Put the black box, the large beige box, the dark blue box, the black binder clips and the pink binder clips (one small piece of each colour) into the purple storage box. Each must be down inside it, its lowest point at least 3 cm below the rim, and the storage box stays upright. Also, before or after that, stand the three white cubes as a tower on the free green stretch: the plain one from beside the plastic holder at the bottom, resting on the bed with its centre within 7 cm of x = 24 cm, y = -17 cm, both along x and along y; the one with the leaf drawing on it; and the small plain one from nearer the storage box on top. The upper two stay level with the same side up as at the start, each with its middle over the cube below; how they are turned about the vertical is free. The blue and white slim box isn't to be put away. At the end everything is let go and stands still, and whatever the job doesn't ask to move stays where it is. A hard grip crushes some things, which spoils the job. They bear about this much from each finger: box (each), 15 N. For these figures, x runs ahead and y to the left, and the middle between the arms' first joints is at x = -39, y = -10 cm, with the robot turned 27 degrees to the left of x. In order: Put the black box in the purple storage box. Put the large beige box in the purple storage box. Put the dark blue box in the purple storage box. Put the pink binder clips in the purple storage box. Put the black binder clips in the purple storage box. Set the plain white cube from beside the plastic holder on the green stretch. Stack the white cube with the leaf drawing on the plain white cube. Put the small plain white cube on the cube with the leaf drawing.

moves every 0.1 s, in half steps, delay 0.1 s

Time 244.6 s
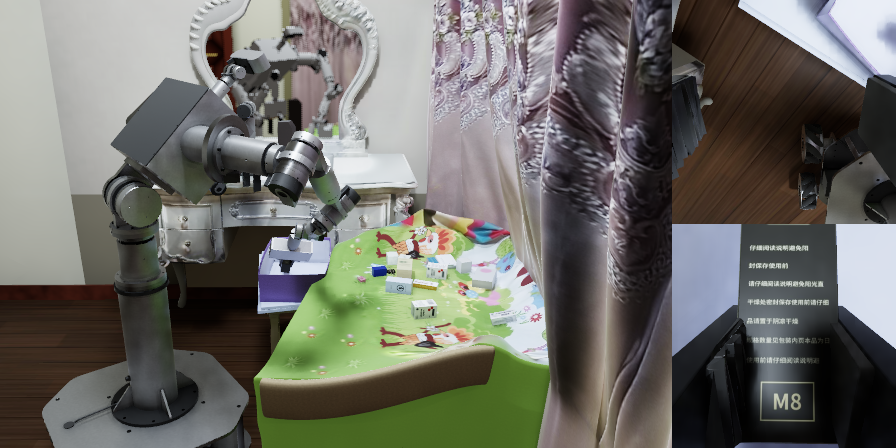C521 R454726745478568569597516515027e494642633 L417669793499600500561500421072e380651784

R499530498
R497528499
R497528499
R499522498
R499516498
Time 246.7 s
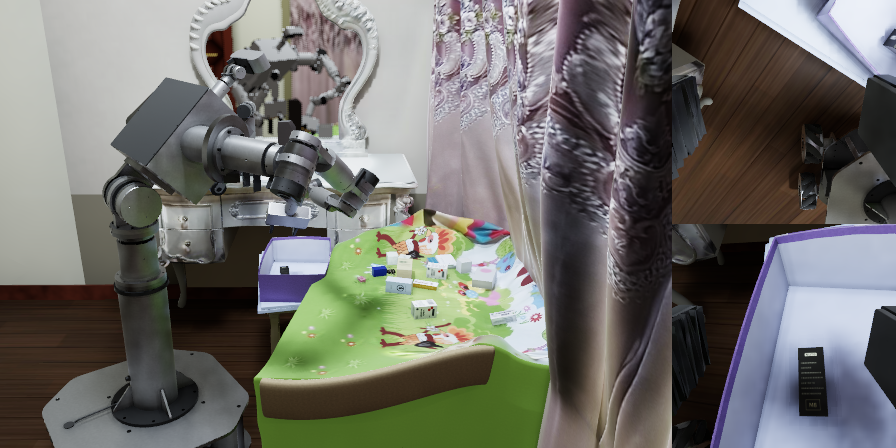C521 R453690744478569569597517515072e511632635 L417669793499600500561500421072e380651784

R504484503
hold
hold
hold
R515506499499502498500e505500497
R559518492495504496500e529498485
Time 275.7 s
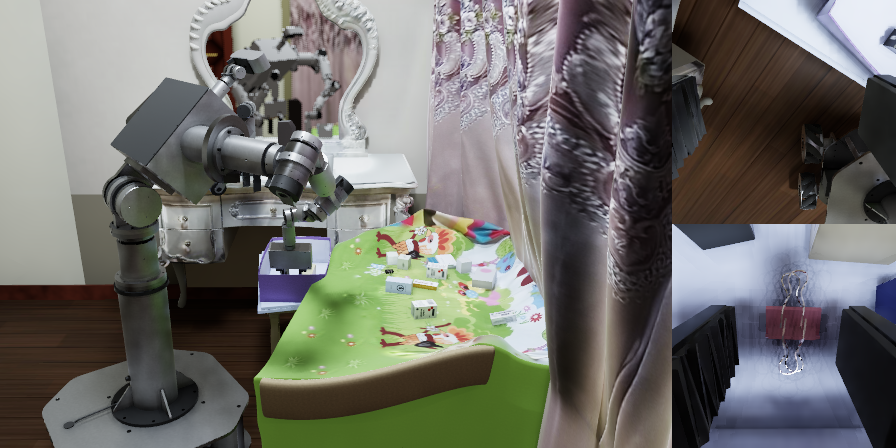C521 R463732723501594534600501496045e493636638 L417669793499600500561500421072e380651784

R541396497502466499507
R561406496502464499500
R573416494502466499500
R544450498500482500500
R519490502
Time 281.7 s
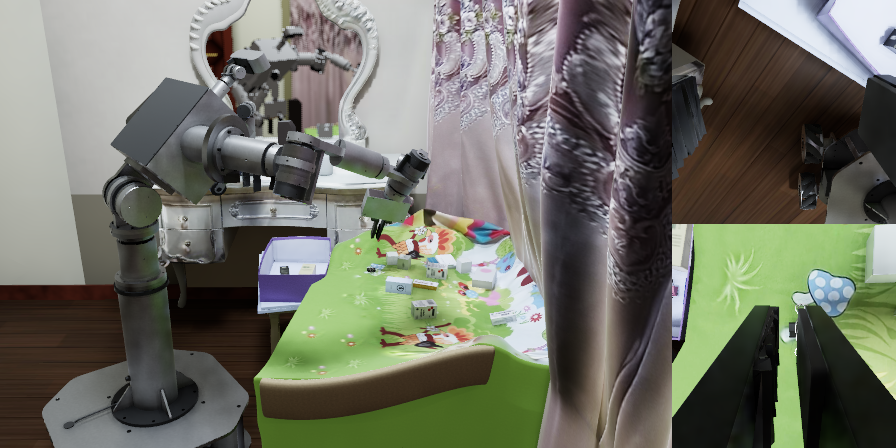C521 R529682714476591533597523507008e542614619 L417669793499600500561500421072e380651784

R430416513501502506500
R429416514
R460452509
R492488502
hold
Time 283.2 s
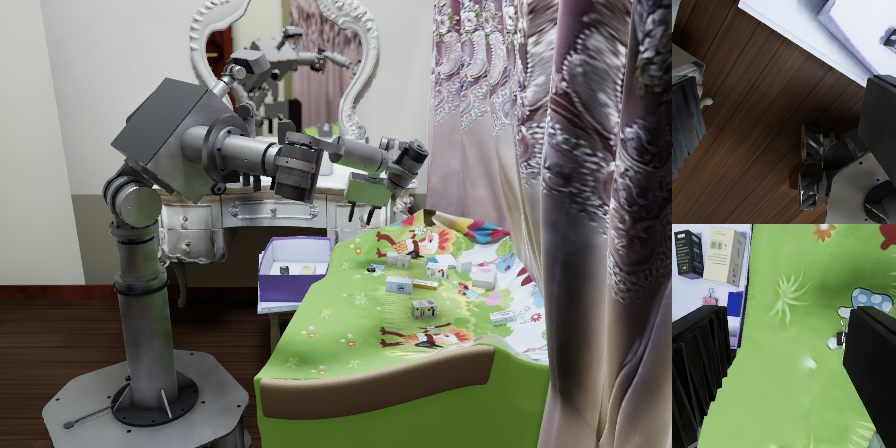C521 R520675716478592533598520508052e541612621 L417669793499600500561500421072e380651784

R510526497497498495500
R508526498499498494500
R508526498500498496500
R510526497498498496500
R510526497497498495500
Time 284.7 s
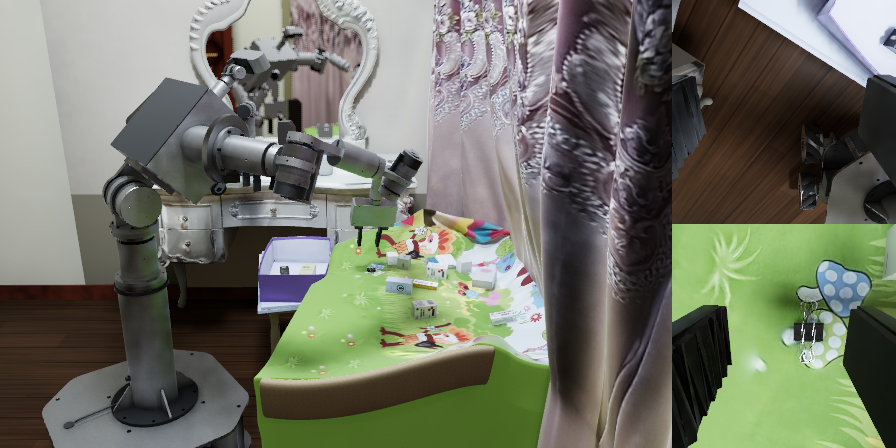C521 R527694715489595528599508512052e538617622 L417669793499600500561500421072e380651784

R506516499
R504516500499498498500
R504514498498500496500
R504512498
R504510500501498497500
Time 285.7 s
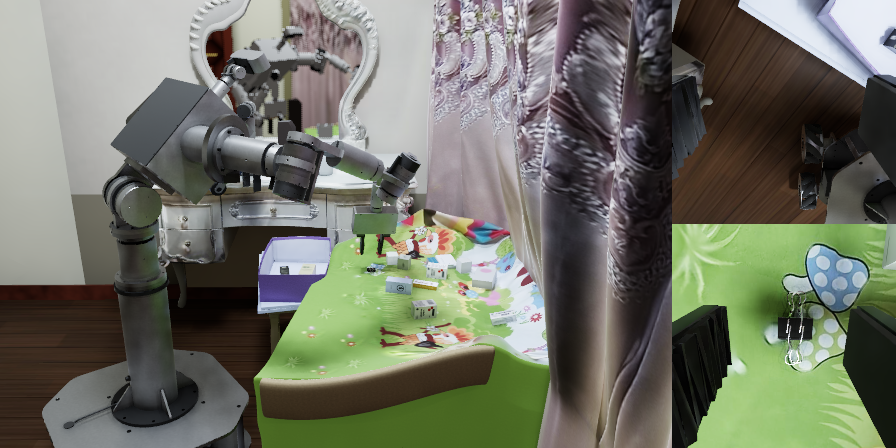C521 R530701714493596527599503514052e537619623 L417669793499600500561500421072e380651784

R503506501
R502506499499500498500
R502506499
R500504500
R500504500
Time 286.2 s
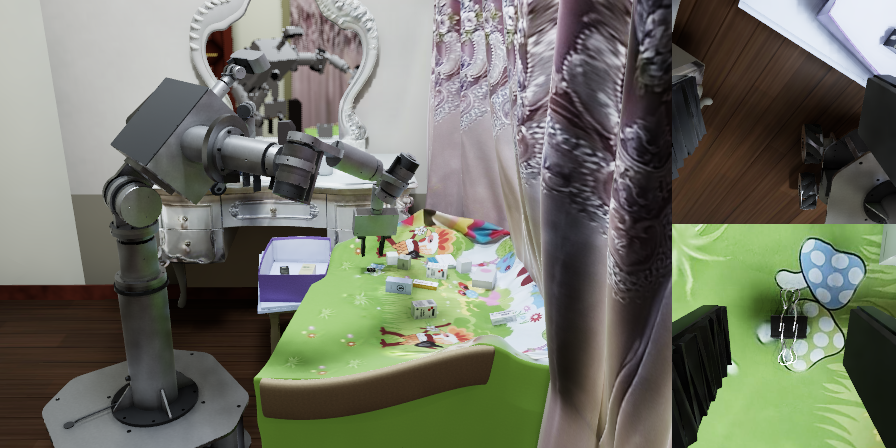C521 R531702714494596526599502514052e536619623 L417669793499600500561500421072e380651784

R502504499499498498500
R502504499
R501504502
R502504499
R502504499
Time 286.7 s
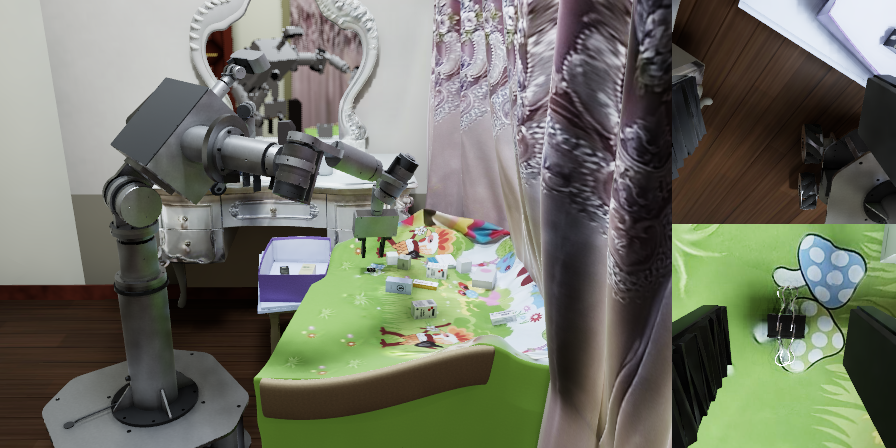C521 R531704714495596526599501515052e536620624 L417669793499600500561500421072e380651784

R502504499
R500504500
R500504500
hold
hold
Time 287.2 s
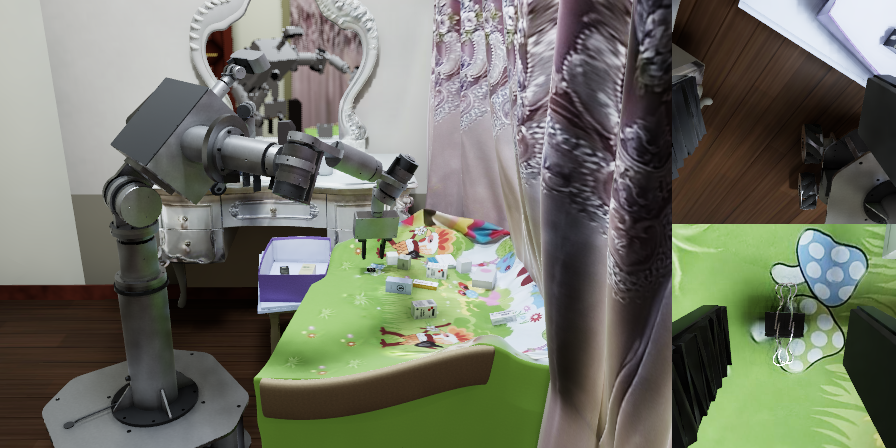C521 R532705713495596526599501515052e534620625 L417669793499600500561500421072e380651784

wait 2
R500510504494502496495
R498522505487504496495
R493522508486506498495
R495522507493504499495
R496524505498500501495
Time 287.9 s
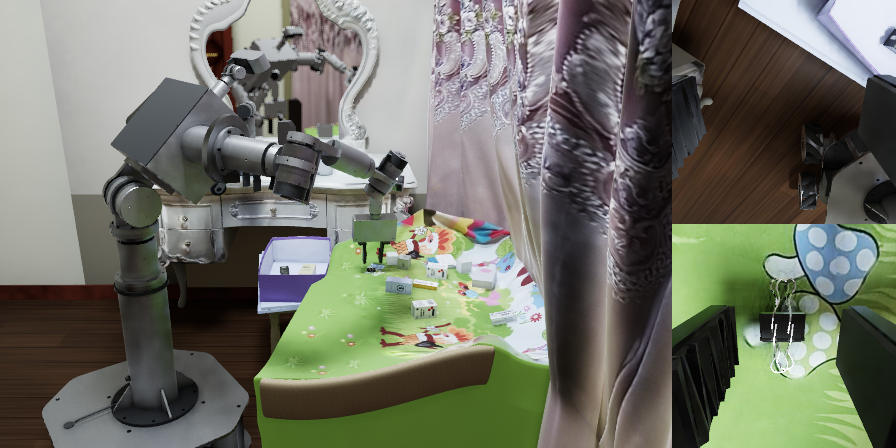C521 R531709714498598518599500512045e528619631 L417669793499600500561500421072e380651784

R498526501
R497522499
R497520499
R500520500
R500514500500500500495
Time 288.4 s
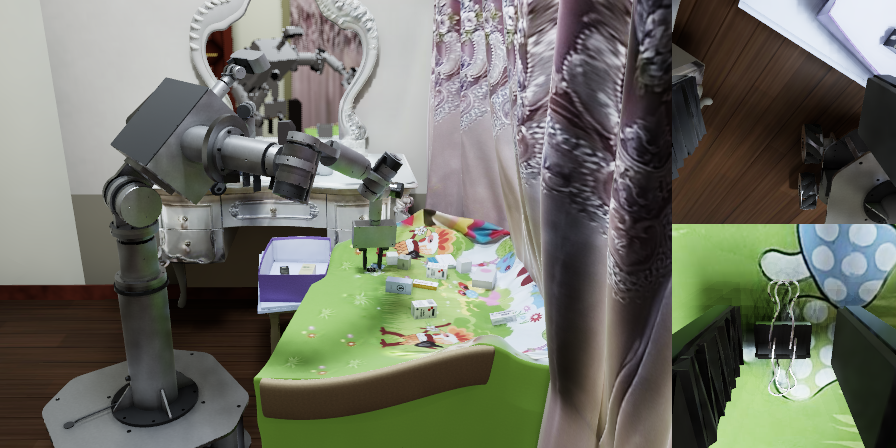C521 R531715715498598517599500512041e525620634 L417669793499600500561500421072e380651784

R498508501500500500495
R500504500500500500495
R500502500500500500495
R499500498500500500495
R499500498500500500495
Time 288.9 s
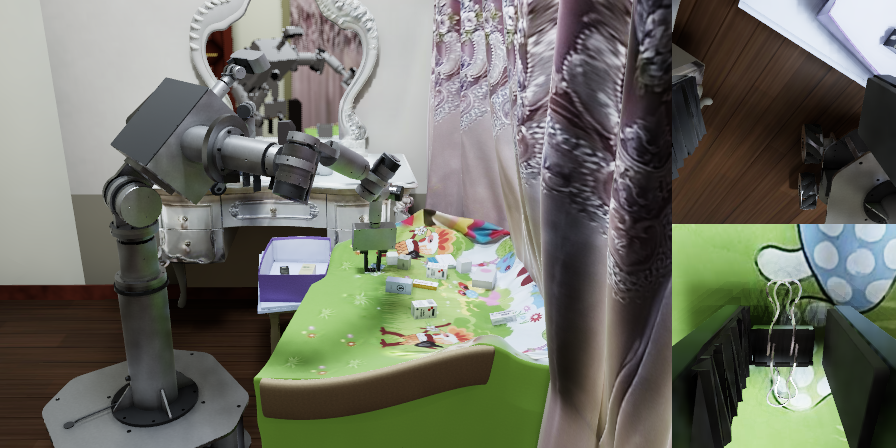C521 R531717715498598517599500512030e523621634 L417669793499600500561500421072e380651784

R500500500500500500495
R500500500500500500495
R500500500500500500495
R500500500500500500495
R500500500500500500509
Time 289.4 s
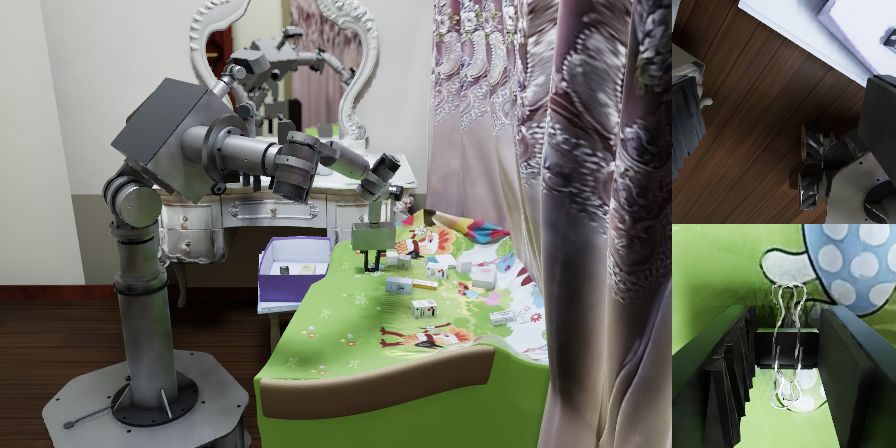C521 R531717715498598518599500512028e524620634 L417669793499600500561500421072e380651784

R500452500
R500402500
R485392505511504512500
R463396512517508525500
R446408509517508529500
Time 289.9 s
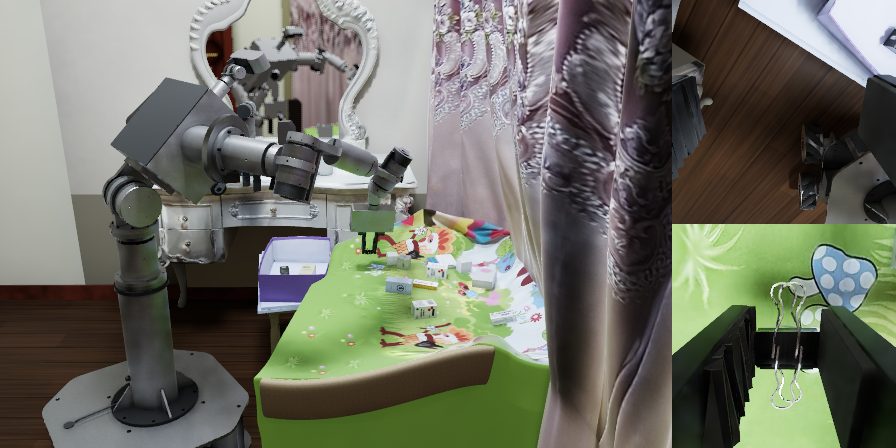C521 R526696715489597523599510509028e533616628 L417669793499600500561500421072e380651784

R434416511517508529500
R431418510513506520500
R433420509508504512500
R461452507505502506500
R492490502
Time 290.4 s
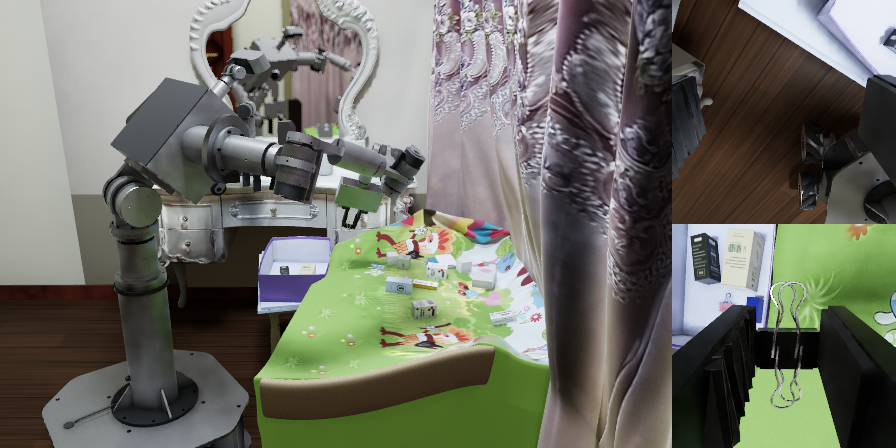C521 R510676718474590534596526506028e539615622 L417669793499600500561500421072e380651784

hold
hold
hold
R489516510e489506510
R454558533498502501500e461526529
R407610547498504501500e426552549
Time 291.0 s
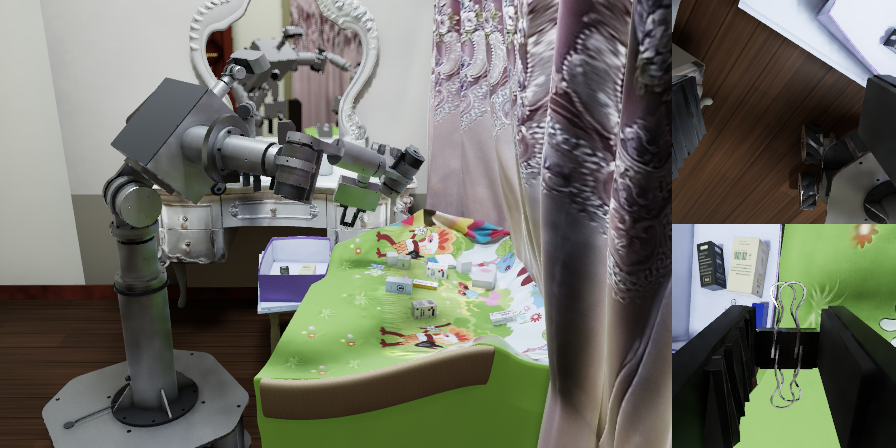C521 R506681722474590535596526505028e533618625 L417669793499600500561500421072e380651784

R363646549e395568554
R327668534498500501500e370574553
R310658511e359566540
R307630491498494501500e363552527
R339598479498494501500e387536515
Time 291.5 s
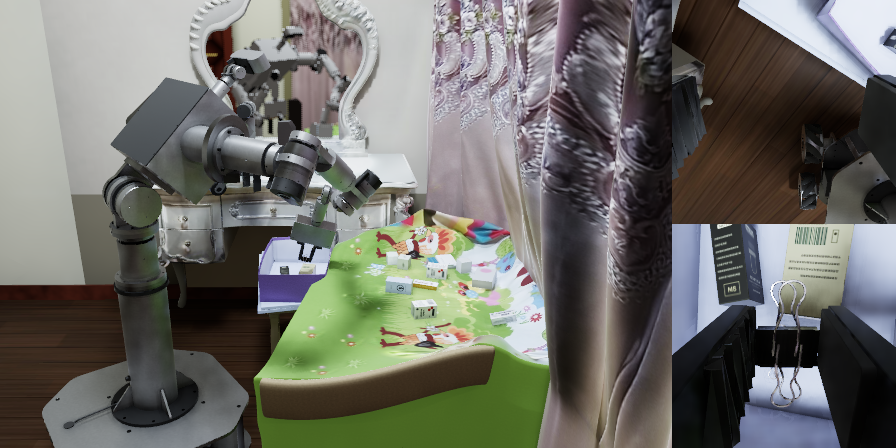C521 R468717730475590535597526504028e508632636 L417669793499600500561500421072e380651784

R399554482e431520506
R459520490e473508500
R490502498
hold
hold
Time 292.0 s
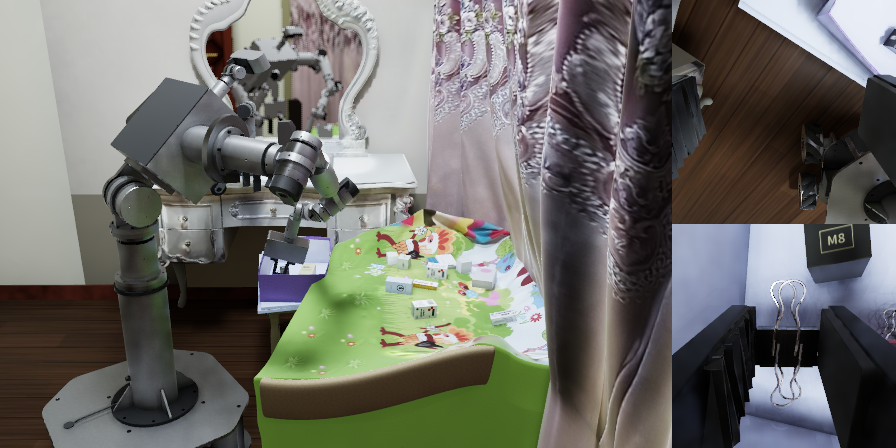C521 R450728727474590534596526506028e493637638 L417669793499600500561500421072e380651784

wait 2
R500514500
R500524500
R501528497
R499528498
R497528499
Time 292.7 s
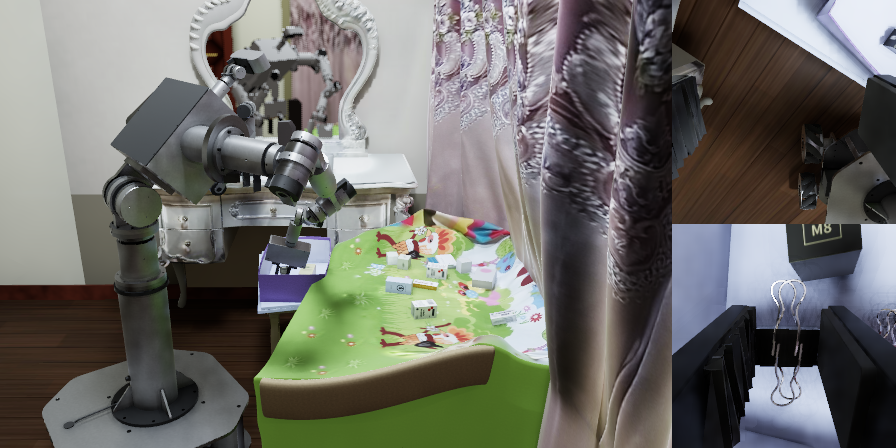C521 R451733727475590535597525505028e490637638 L417669793499600500561500421072e380651784

R499524498
R497516499
R499514498
R499506498500498500514
R500500500500498500514
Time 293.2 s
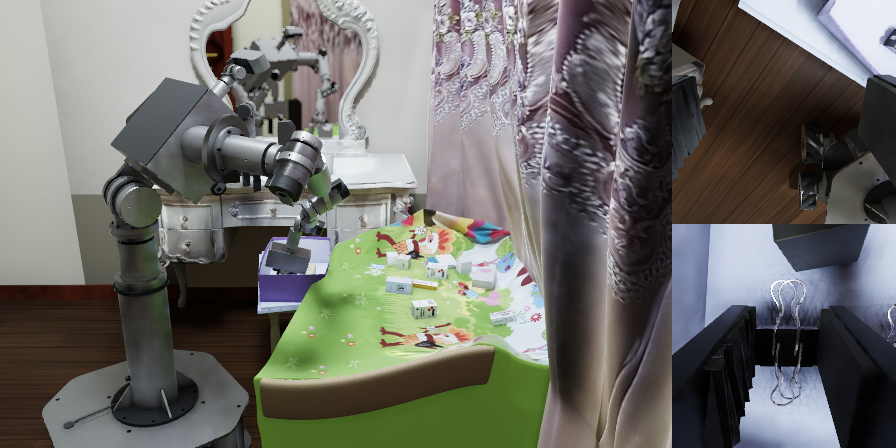C521 R451738727474590534597525506039e486636640 L417669793499600500561500421072e380651784

hold
hold
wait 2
R500452500
R500404500
R524396499507512492524
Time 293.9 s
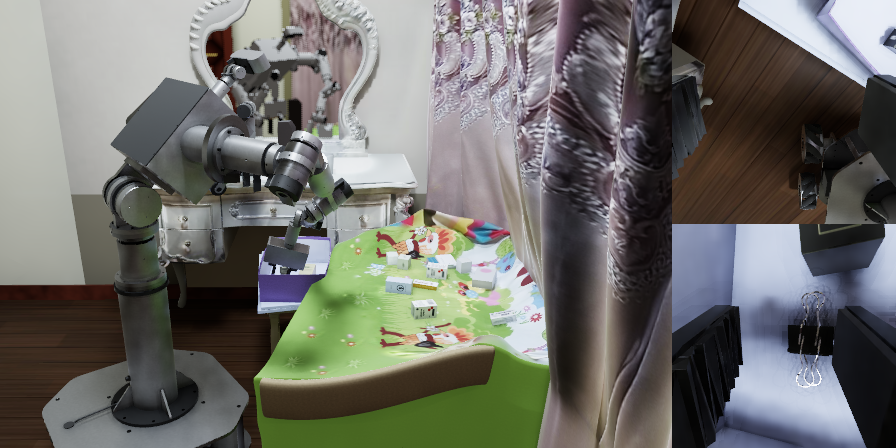C521 R449730727473590534596527505042e491636639 L417669793499600500561500421072e380651784

R544396502513526486524
R564408499517526485500
R578416499517528485500
R578416499514528484500
R576416499514528484500
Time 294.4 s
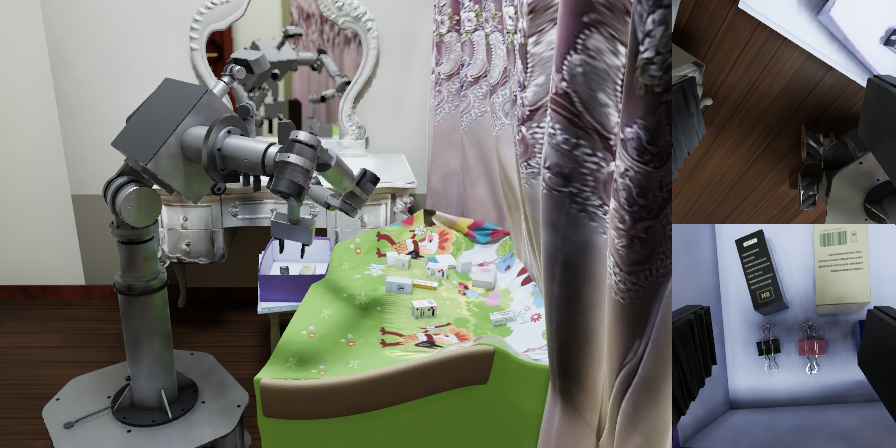C521 R464705726494588548597516484066e512632634 L417669793499600500561500421072e380651784

R541450502509516491500e520492494
R510488502e502506495
hold
hold
hold
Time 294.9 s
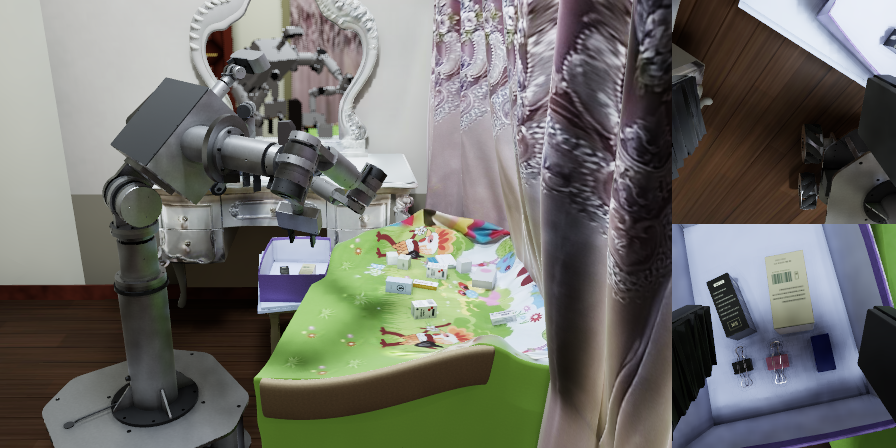C521 R472697726504585552596511475066e517630633 L417669793499600500561500421072e380651784

hold
R512498510503502501500e503502496
R551496535507508501500e509506491
R610494561513516503500e518510482
R668490574517524503500e525514474
R725492567519532497500e528516468
R772500541520536490500e533516463
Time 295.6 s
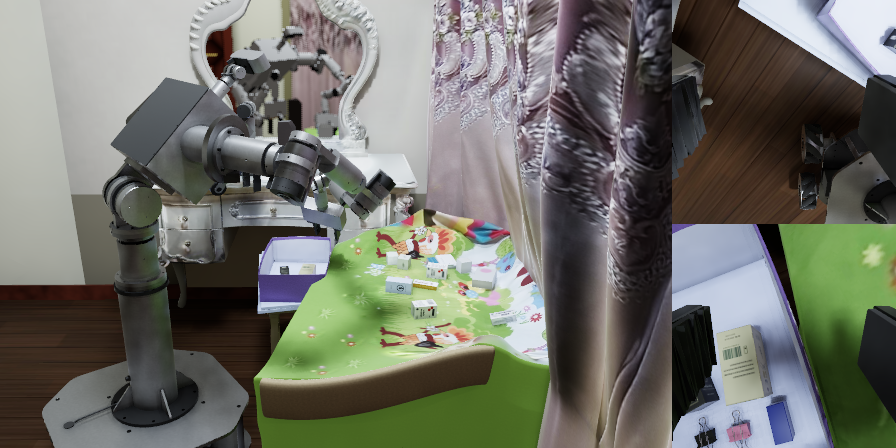C521 R507694742513577562591515461066e521633628 L417669793499600500561500421072e380651784

R803502505518538486500e537514459
R814512459513538482500e536512457
R806510423510536479500e536510457
R770514396503532479500e532506461
R719508393502528481500e528502468
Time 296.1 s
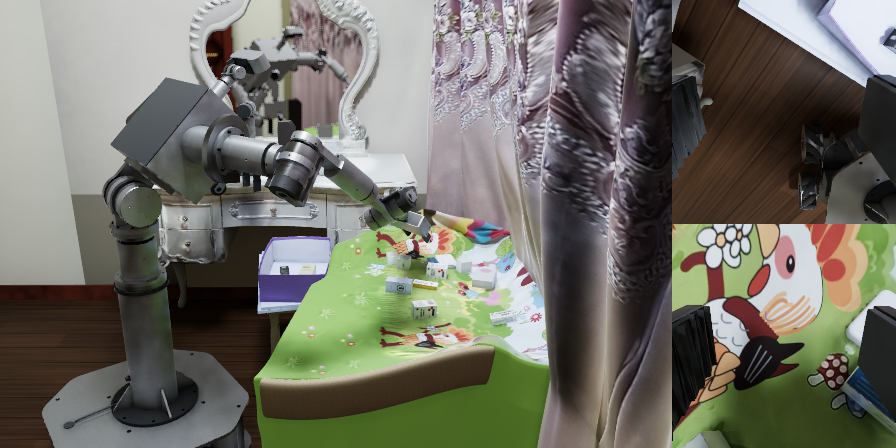C521 R588695730548563561576506435066e530636618 L417669793499600500561500421072e380651784

R662506404499522485500e523500475
R592506438498512492500e512500485
R533502477e504500495
R504502495
hold
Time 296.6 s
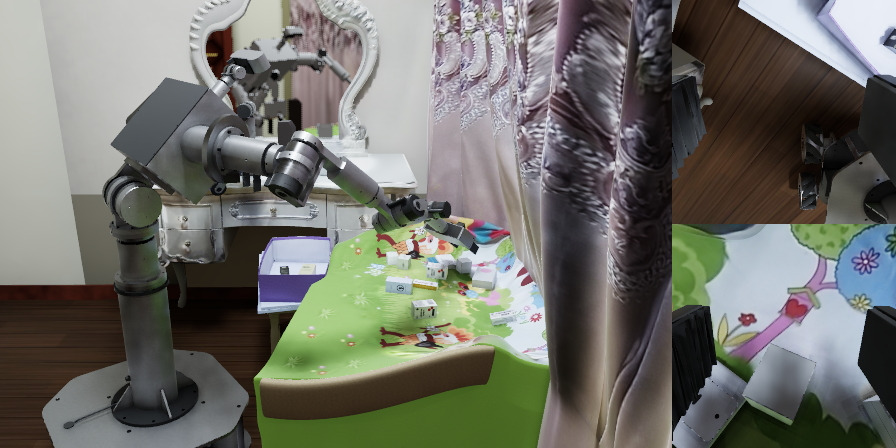C521 R612697716559560554568499427066e534636614 L417669793499600500561500421072e380651784

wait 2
R500512500500502500495
R498524501500502500495
R499526503500502500495
R499526503
R498528501
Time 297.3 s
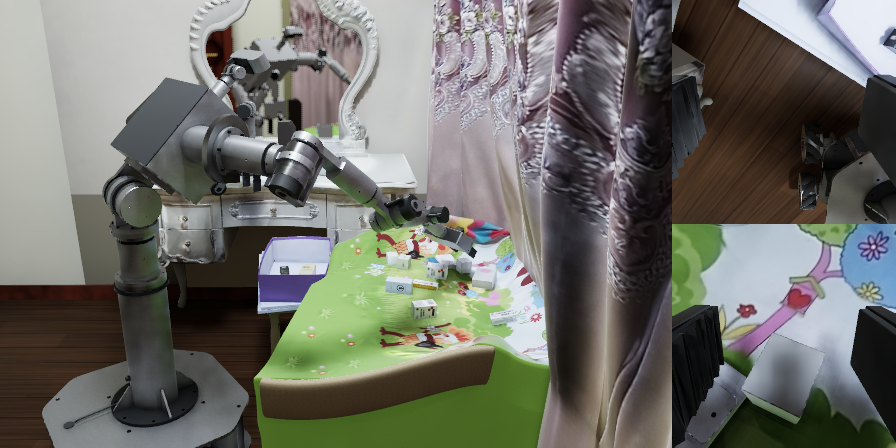C521 R611702716559560554567500426058e532636616 L417669793499600500561500421072e380651784

R498528501
R496526502
R496520502
R498516501500502500495
R500512500500502500495
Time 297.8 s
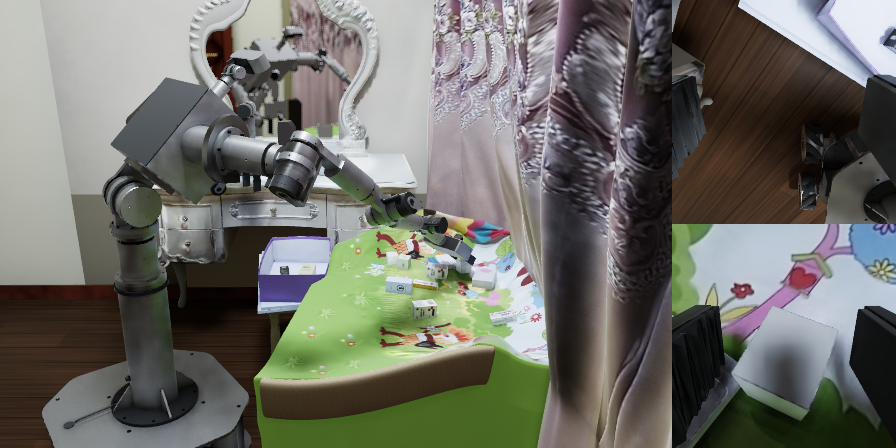C521 R611708716560560553567499426055e530633621 L417669793499600500561500421072e380651784

R498506501500500500495
R501500502500500500495
R500500500500500500495
R500500500500500500495
R502500499500500500495
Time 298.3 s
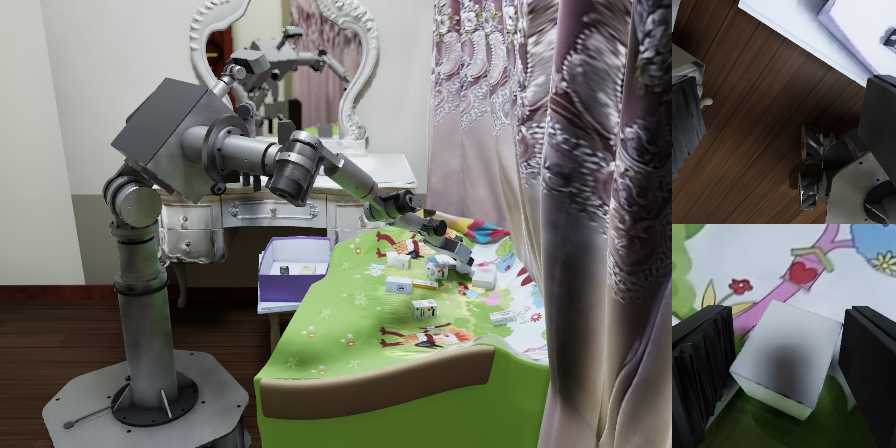C521 R611709717560559553567499426046e529632623 L417669793499600500561500421072e380651784

R500500500501500502495
R500500500500500500495
R500500500500500500495
R500500500500500500495
R500500500500500500495
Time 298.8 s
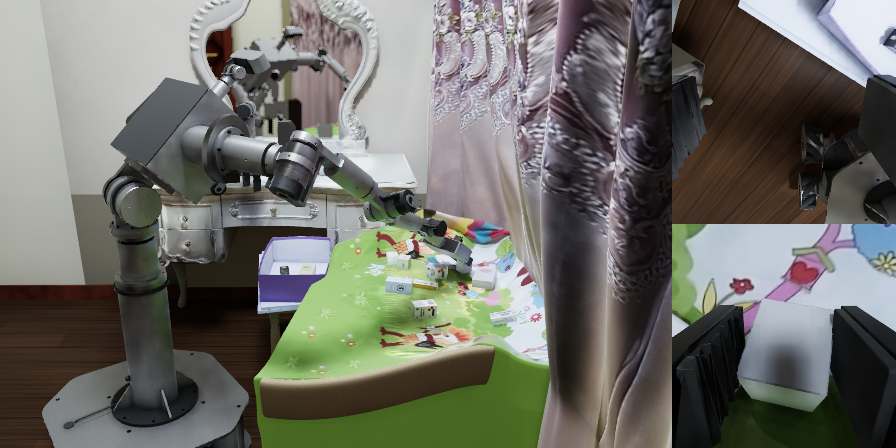C521 R611709717560560553567500425037e529632623 L417669793499600500561500421072e380651784

R500500500500500500495
R500500500500500500495
R500500500500500500495
R500500500500500500495
R500500500500500500495
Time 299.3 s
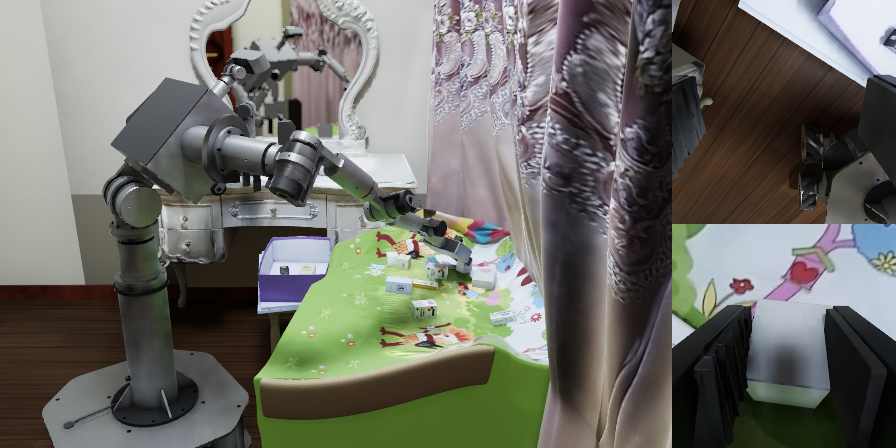C521 R611709717560560553567500426031e530632622 L417669793499600500561500421072e380651784

R500500500500500500495
R500452500500500500509
R500404500
R504384500
R503386501
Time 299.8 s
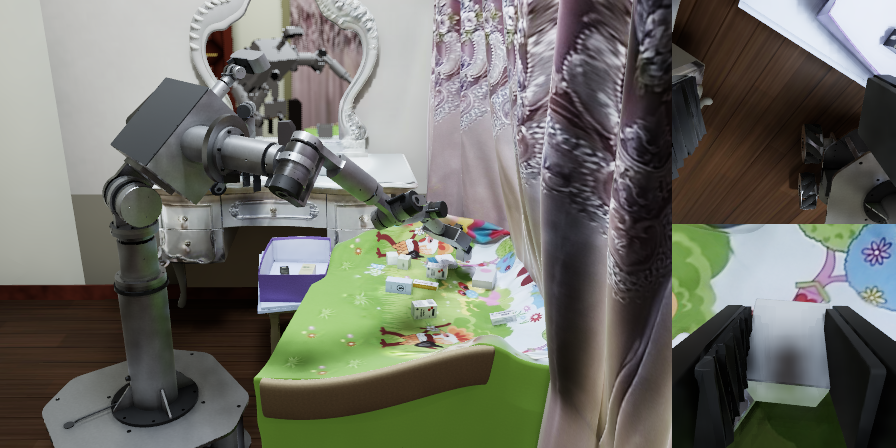C521 R610696717559560553567500426031e534634615 L417669793499600500561500421072e380651784

R502440499
R503484501
hold
hold
hold
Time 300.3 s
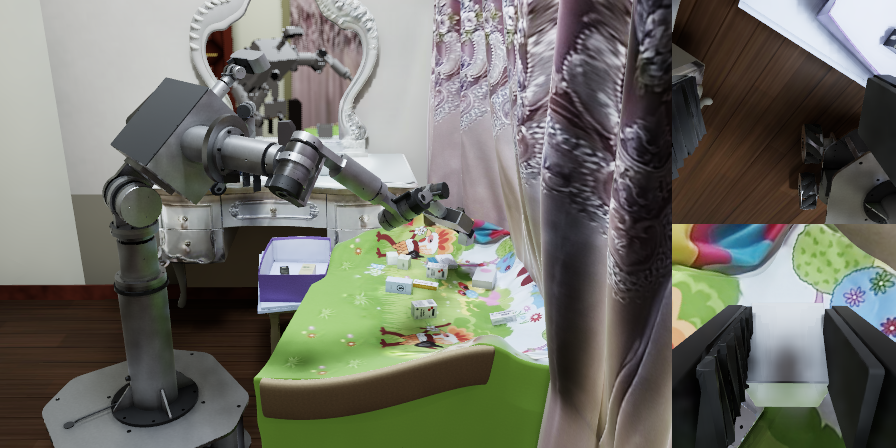C521 R611684717560559554567500426031e539633609 L417669793499600500561500421072e380651784

R506496495501500497500e505500493
R520486478504500489500e516502469
R533478459505498479500e530500440
R528476445505492475500e540496415
R509486435505484475500e545486394
R475506425503476480500e544474379
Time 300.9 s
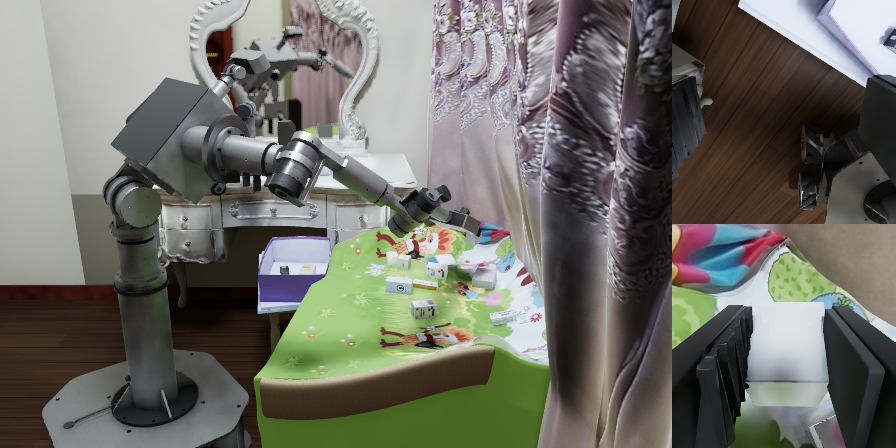C521 R615679707565545561571493430031e545630593 L417669793499600500561500421072e380651784

R439534410497470490500e541460374
R408562394492466502500e533446375
R387578380488466511500e524436384
R380580370485472519500e516432400
R388574373484478522500e509436421
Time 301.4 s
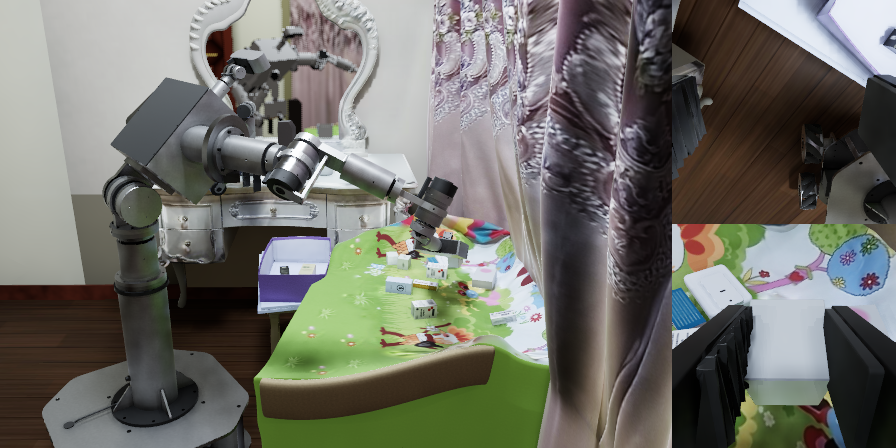C521 R593692682545549574587493452031e553620566 L417669793499600500561500421072e380651784

R411556395486486521500e503448445
R446530433491492513500e502466470
R482510473e501486488
R500502496
hold
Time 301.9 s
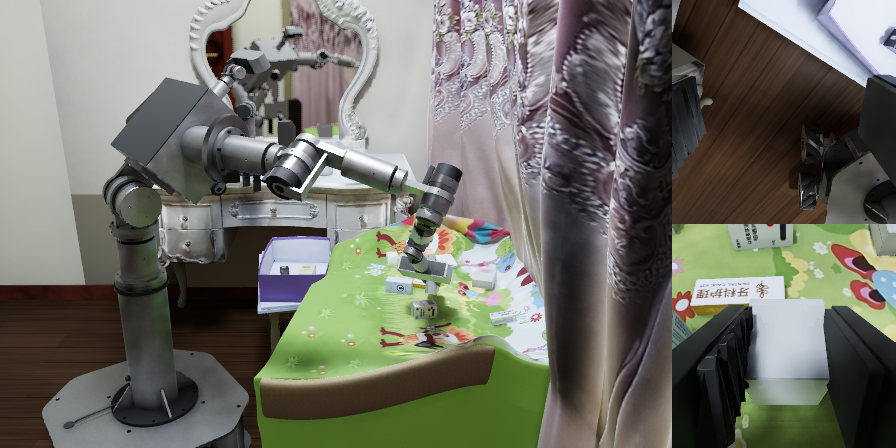C521 R576702664531560574592500461031e554610554 L417669793499600500561500421072e380651784

hold
hold
R500512500
R500524500
R499524498
R497520499
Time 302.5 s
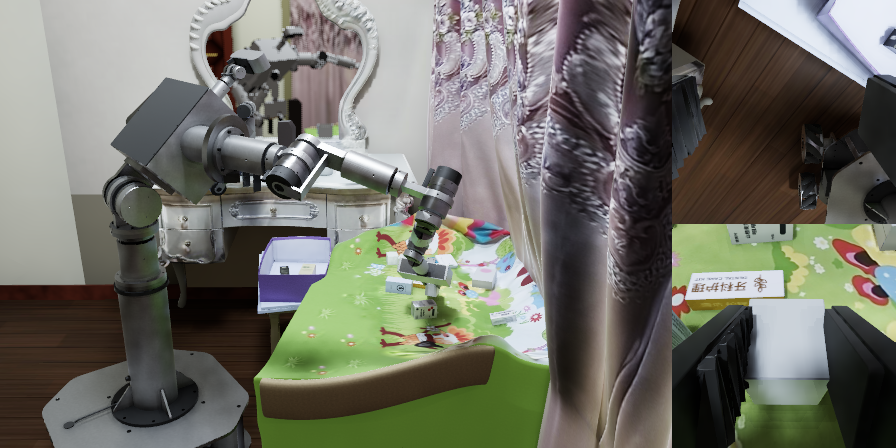C521 R576705663531560574592500461031e554611554 L417669793499600500561500421072e380651784

R498516501
R500512500
R500506500
R500502500500500500519
R500500500500500500519
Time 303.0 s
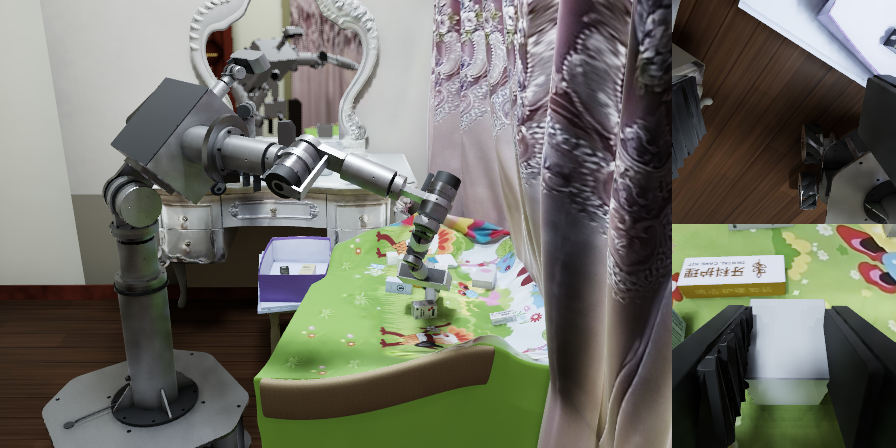C521 R576708663531560574592500461046e554613555 L417669793499600500561500421072e380651784

hold
hold
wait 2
R500452500
R500404500
R497392520504494498507
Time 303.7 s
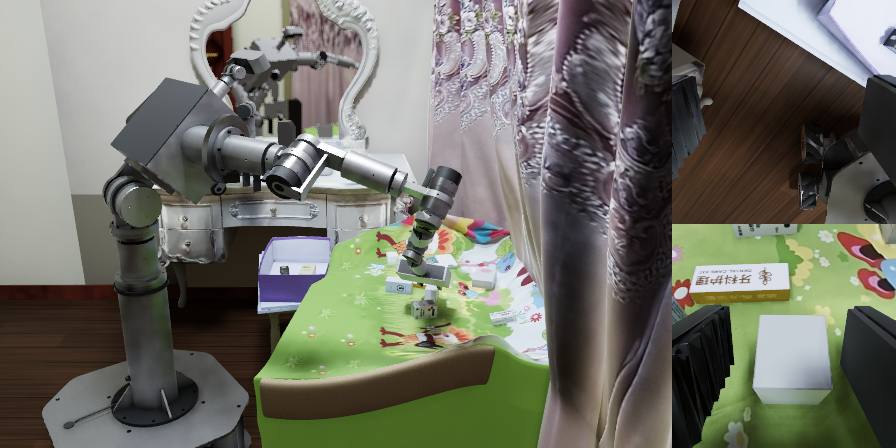C521 R575702663530561573592501461050e554610554 L417669793499600500561500421072e380651784

R493390544509488495507
R501436529507494496500
R500484509
hold
hold
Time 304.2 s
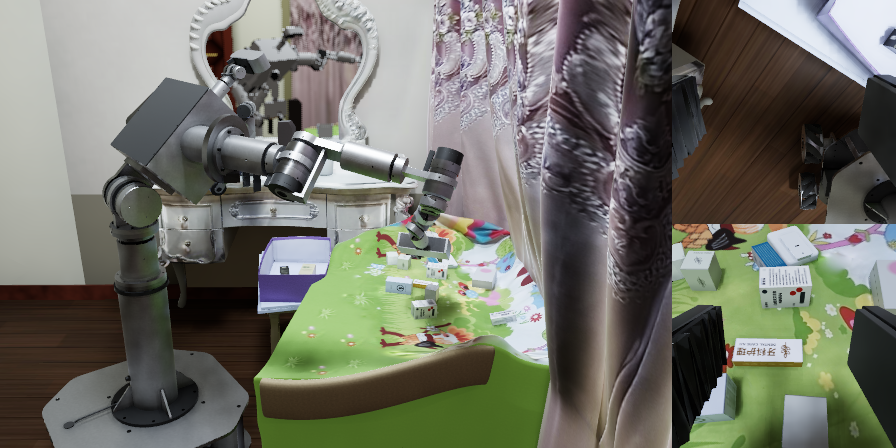C521 R574685669527557578594500467056e556602553 L417669793499600500561500421072e380651784

hold
R502504508e501506506
R504510534e504522525
R506520564502502499500e505542549
R499526590504502498500e503558572
R487530612e496568589
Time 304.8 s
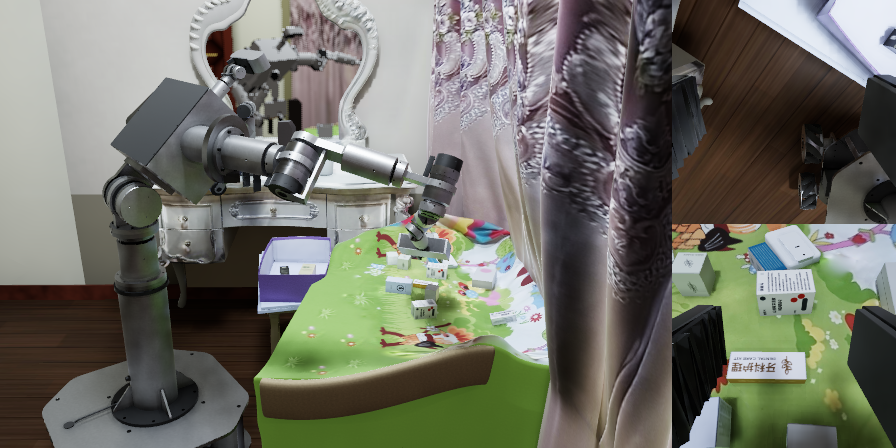C521 R575690680529557577594500465056e555609563 L417669793499600500561500421072e380651784

R478534624502500499500e487570603
R462534629e476566611
R450530626e469556610
R442526615499498503500e463546604
R440522598e462536589
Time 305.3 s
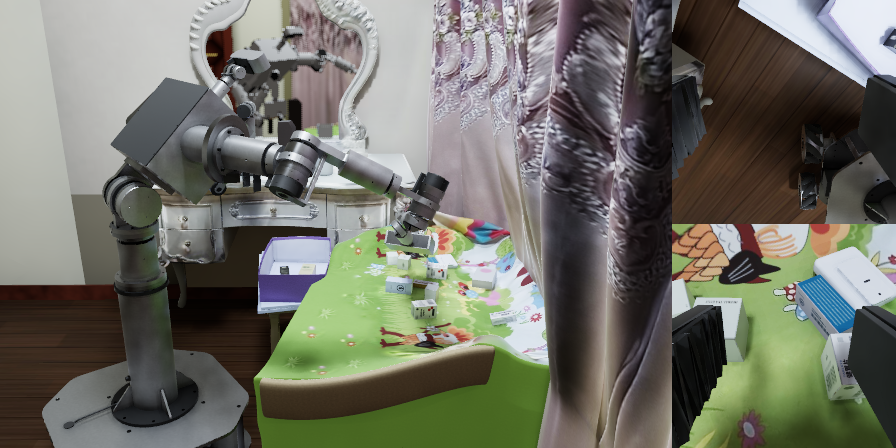C521 R566699713529556577594499466056e550624587 L417669793499600500561500421072e380651784

R451514572499498503500e466524566
R464506543e480512539
R486502516e492504515
R497500504
hold
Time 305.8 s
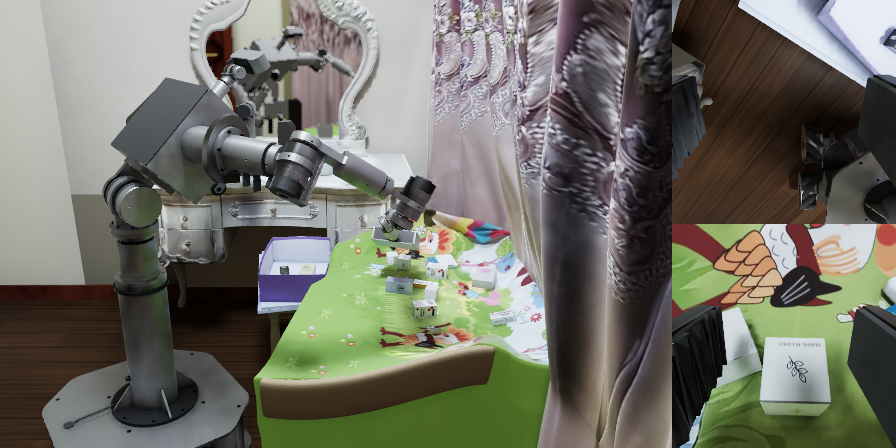C521 R559701723527557578594500467056e545629599 L417669793499600500561500421072e380651784

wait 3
R503512496
R505522493
R505524493
R503526496498502501495
R500528500498502501495
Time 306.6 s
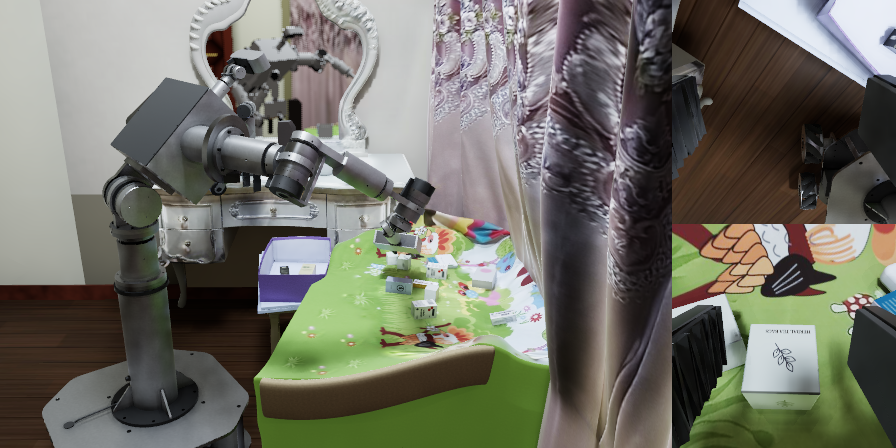C521 R561706722528557577594499466053e544630600 L417669793499600500561500421072e380651784

R498528501500500500495
R499528498500500500495
R499518498
R498512501500500500495
R498514501500500500495
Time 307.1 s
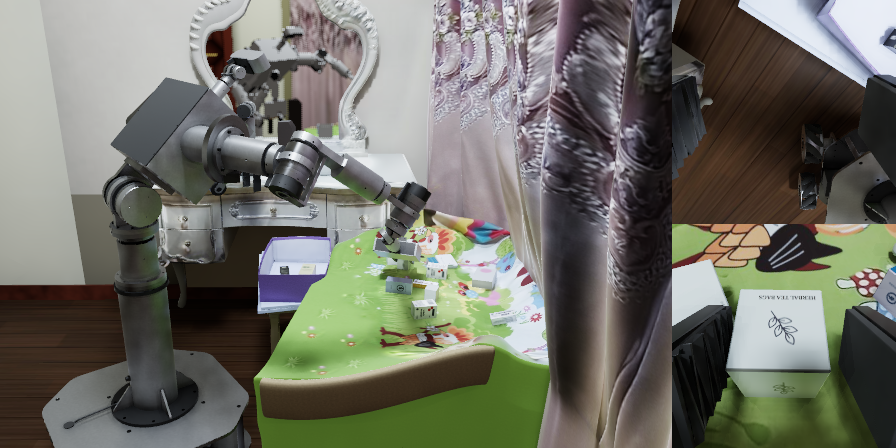C521 R561711722528557577594499466045e541633601 L417669793499600500561500421072e380651784

R500510500501500502495
R500502500501500502495
R500500500500500500495
R498500501500500500495
R499500498500500500495
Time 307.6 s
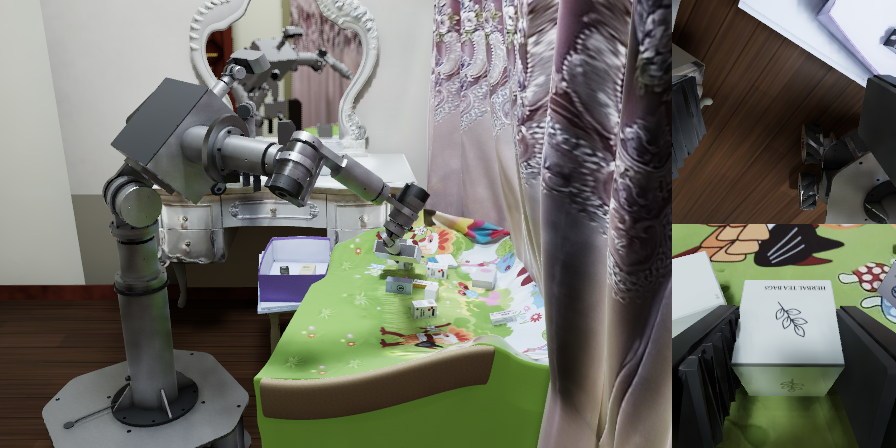C521 R561712722528557577594500466036e541634601 L417669793499600500561500421072e380651784

R500500500500500500495
R500500500500500500495
R500500500500500500495
hold
hold
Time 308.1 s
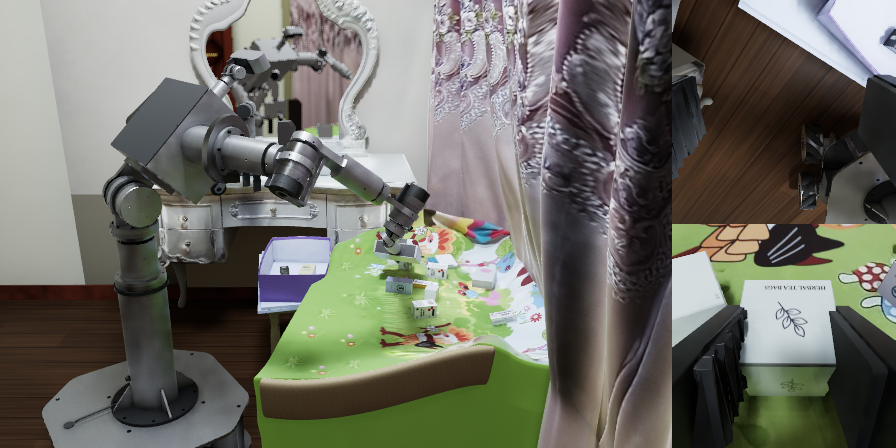C521 R561712722528557577594500466032e542633601 L417669793499600500561500421072e380651784

R500452500500500500509
R500402500
R505388484502514499500
R515394463502532499500
R504442478502518499500
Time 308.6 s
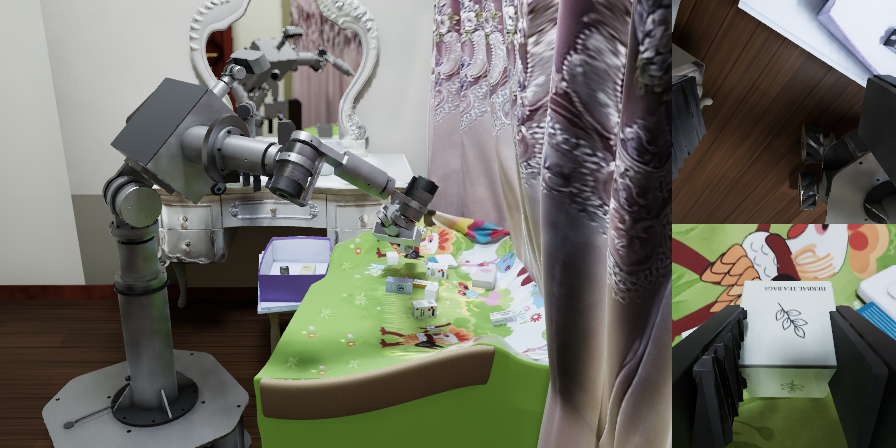C521 R561692718537558572589500454032e546628597 L417669793499600500561500421072e380651784

R499486498
hold
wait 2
R509502487e504498489
R528512454502504499500e514494461
R549522412503508496500e522488428
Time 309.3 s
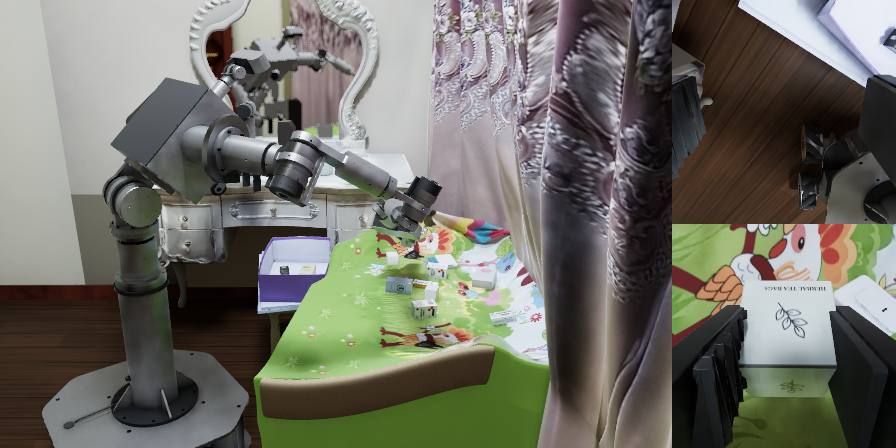C521 R563689715539557573588500453032e548627592 L417669793499600500561500421072e380651784

R562528374501508497500e527476399
R554526351501506497500e527460381
R547520341e522444379
R526514348496498500500e514436390
R512508366495498503500e507432407
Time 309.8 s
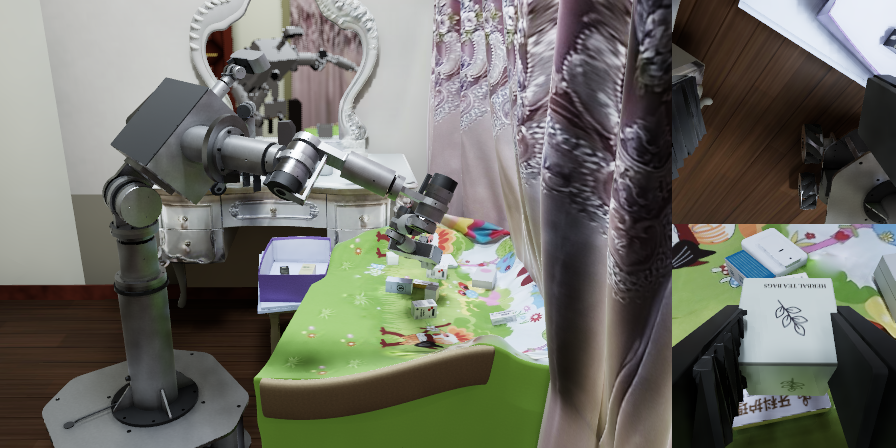C521 R576695676543555572586500449032e554617565 L417669793499600500561500421072e380651784

R503504395495498503500e502442434
R500502435e501462462
R500502478e500486487
R502502495
hold
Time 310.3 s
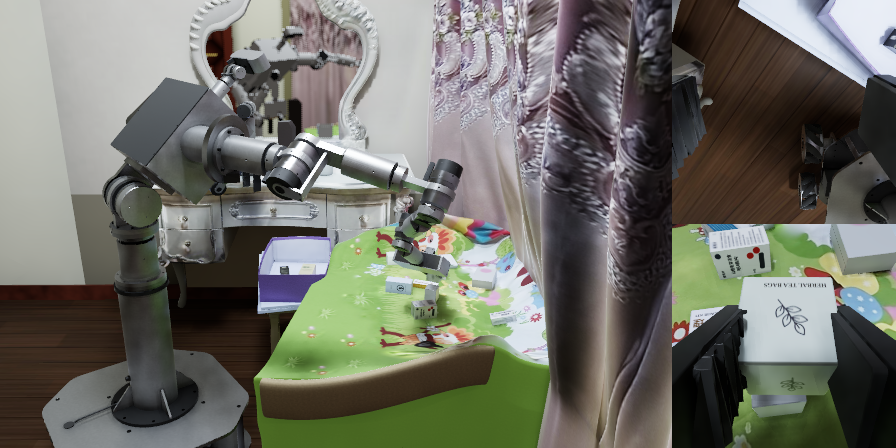C521 R577695661542557571586499450032e555607553 L417669793499600500561500421072e380651784

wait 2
R500512500
R500524500
R498524501
R498520501
R500516500
